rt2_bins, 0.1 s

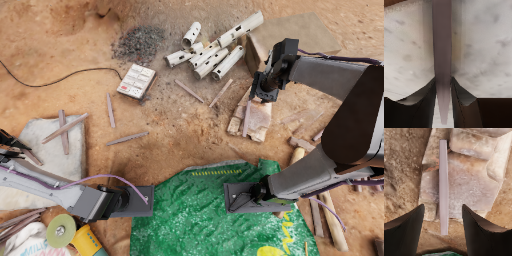R 380 -299 157, 37 -11 -92, -28 -96 0, 51. L 201 723 62, 9 11 -99, 81 -58 1, 19. Camera 51 -1 676, 36 -2 -93, -3 -100 1

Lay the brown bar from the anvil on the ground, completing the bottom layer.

0 128 128 128 128 128 128 109 129 129 134 129 127 128 255
